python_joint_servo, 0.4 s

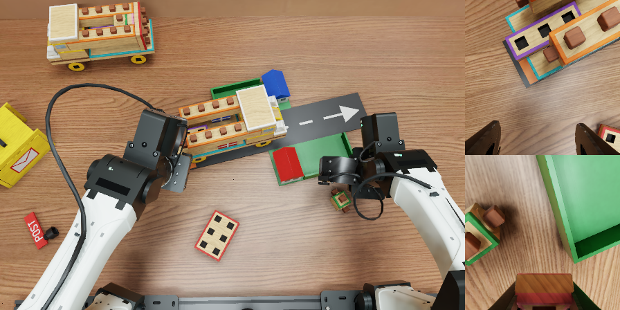R joints 4 82 48 -43 4 -81, 275 -244 74, 24 -6 -97, 96 -9 25, 31. L joints -21 73 61 -53 -5 -5, 277 155 178, 43 -7 -90, -26 -97 -5, 54. Camera 31 40 899, 34 -1 -94, -2 -100 0
right.servo_j([0.073, 1.437, 0.832, -0.742, 0.076, -1.422])
right.gripper.move(0.031)
left.servo_j([-0.372, 1.268, 1.057, -0.933, -0.093, -0.087])
left.gripper.move(0.054)

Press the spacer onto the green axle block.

right.servo_j([0.495, 1.459, 0.793, -0.902, 0.517, -1.552])
right.gripper.move(0.000)
left.servo_j([-0.337, 1.246, 1.013, -0.916, -0.001, -0.007])
left.gripper.move(0.055)
